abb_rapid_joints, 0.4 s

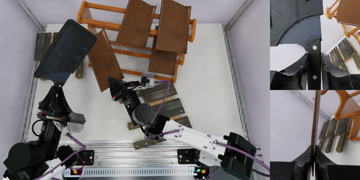R joints 64 90 58 40 39 46, 292 91 300, 90 42 10, 33 -53 -78, 6. L joints -45 25 45 -9 -31 58, 221 252 375, 96 -22 15, -2 -62 -79, 22. Camera 56 15 885, 31 -2 -95, -1 -100 1
T_ROB_R: MoveAbsJ [63.8,90.4,58.0,39.7,38.6,46.3], vmax, fine, tool0;
T_ROB_R: g_MoveTo 6.0;
T_ROB_L: MoveAbsJ [-44.5,25.1,44.5,-9.3,-31.0,58.4], vmax, fine, tool0;
T_ROB_L: g_MoveTo 21.9;

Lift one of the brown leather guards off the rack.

T_ROB_R: MoveAbsJ [59.7,85.5,56.9,34.9,29.8,41.2], vmax, fine, tool0;
T_ROB_R: g_MoveTo 0.0;
T_ROB_L: MoveAbsJ [-52.8,21.3,41.1,-13.5,-40.6,54.7], vmax, fine, tool0;
T_ROB_L: g_MoveTo 0.0;
